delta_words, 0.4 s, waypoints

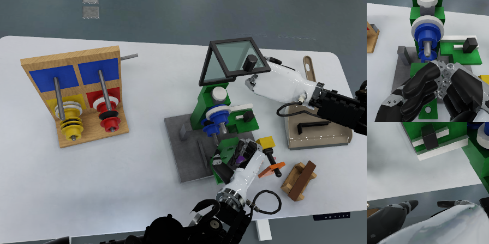R 308 565 387, -6 85 53, -99 -10 4, 31, tips -34 98 197, -38 153 215, -44 110 161, -64 116 153, -85 122 146. L 228 627 211, -18 71 68, 97 0 26, 43, tips 40 101 193, 42 178 205, 46 120 151, 68 124 144, 89 128 137. Camera 762, 16 90 40, 98 -18 0

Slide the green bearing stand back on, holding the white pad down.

R left 14 up 23 near 22 tipaway 5 ccw 14 tipright 11 open 1t500501500i500500500 L right 0 close 15i500500500l500500500
